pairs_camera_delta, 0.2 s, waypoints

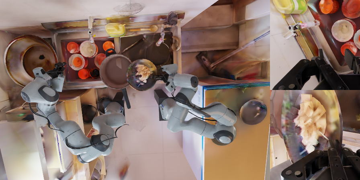R 153 -104 1218, -60 -17 78, 79 -19 58, 6. L -496 -168 1105, 27 -60 75, -43 63 65, 43. Camera 1525, 0 18 -98

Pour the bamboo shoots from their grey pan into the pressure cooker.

R: position x=-3 y=+2 z=+1 rotation rx=-0.3 ry=-0.6 rz=+0.0 grip=-6 | L: position x=+0 y=+0 z=+0 grip=+1
